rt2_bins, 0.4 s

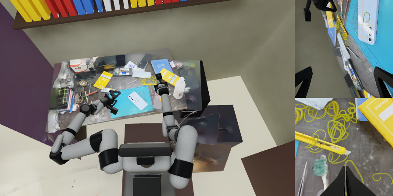R 607 -92 28, 60 17 -78, 29 -96 1, 1. L 454 206 153, 59 -67 -45, -23 39 -89, 89. Camera -117 -20 1213, 47 2 -88, -1 -100 -2

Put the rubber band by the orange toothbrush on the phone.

0 118 137 151 128 127 129 255 128 128 128 128 128 128 0
